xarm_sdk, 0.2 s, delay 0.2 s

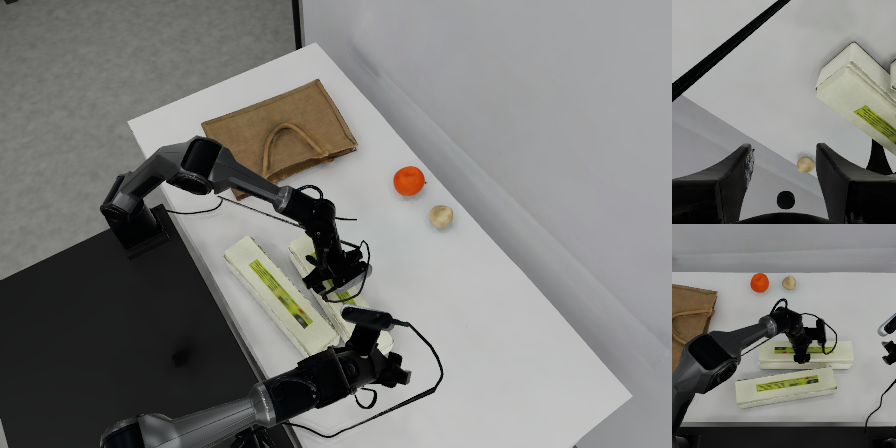R 283 -298 277, 56 9 -83, -55 78 -29, 49. L 330 -73 86, 1 -30 -95, 100 1 1, 70. Camera 85 -472 1157, 26 44 -86, 86 -52 0
right.set_servo_cartesian([283.0, -298.5, 277.1, -160.6, 29.0, -135.2])
right.set_gripper_position(416)
left.set_servo_cartesian([329.7, -73.1, 86.0, 179.5, 17.6, 90.6])
left.set_gripper_position(597)

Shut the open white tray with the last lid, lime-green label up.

right.set_servo_cartesian([283.0, -298.5, 276.9, -160.7, 28.9, -135.2])
right.set_gripper_position(409)
left.set_servo_cartesian([328.5, -68.7, 78.7, 179.9, 16.1, 90.8])
left.set_gripper_position(243)
